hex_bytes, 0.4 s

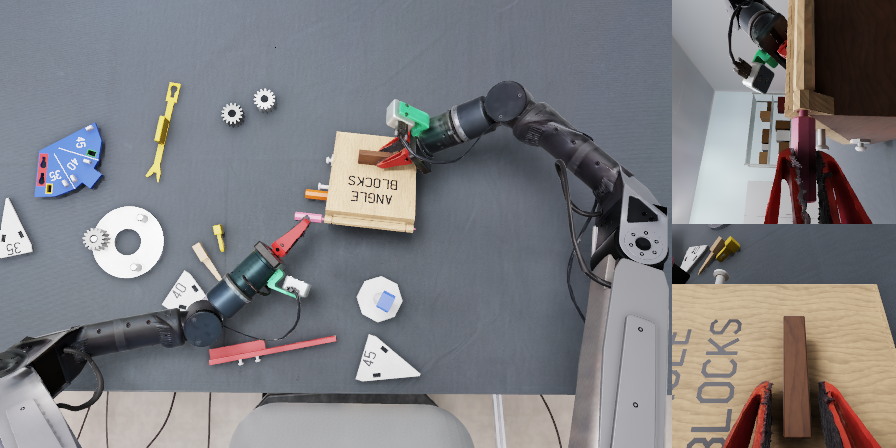R 79 907 222, -79 57 -21, 10 46 88, 23. L -69 881 98, 73 -1 69, 1 100 0, 12. Camera 995, -1 99 11, 100 1 0

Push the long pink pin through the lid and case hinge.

800800800800800800C4880880180A800800800FFF
